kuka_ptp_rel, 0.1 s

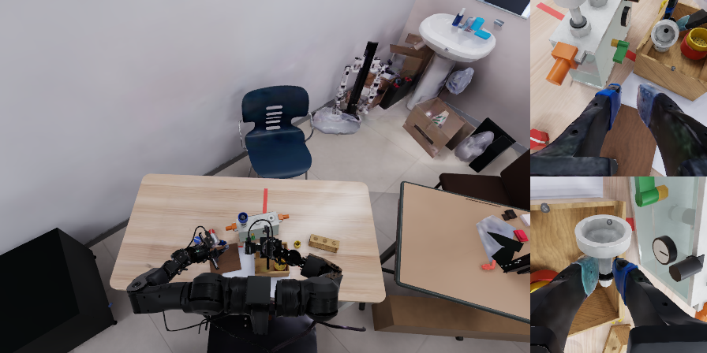R joints 33 21 -67 98 14 26 -72, 262 9 111, 33 19 -92, 94 4 35, 12. L joints 2 -75 40 97 -40 -27 -17, 246 164 168, 48 -74 -47, -84 -55 0, 13. Camera -161 -4 1321, 54 1 -84, 4 -100 1

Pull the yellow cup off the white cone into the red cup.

R: PTP_REL {A1 0.02, A2 0.12, A3 -0.15, A4 -0.12, A5 -0.06, A6 -0.09, A7 0.21}
R: GRIP(0.0)
L: PTP_REL {A1 0.00, A2 0.05, A3 0.02, A4 -0.04, A5 0.06, A6 -0.02, A7 -0.05}
L: GRIP(12.9)
